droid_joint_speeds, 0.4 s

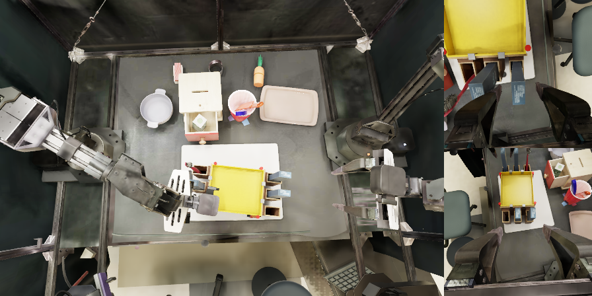R joints 67 -26 14 -42 89 72, -182 -240 357, 10 70 -71, 99 -14 0, 64. L joints -32 2 9 7 67 -26, -188 111 183, -3 -23 -97, -99 14 0, 53. Camera -221 20 925, 25 -1 -97, -4 -100 0

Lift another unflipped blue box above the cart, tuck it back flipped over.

[0.00, 0.00, 0.00, 0.00, 0.00, 0.00, 0.00, 0.03, -0.01, -0.26, 0.07, 0.09, 0.04, 0.10]
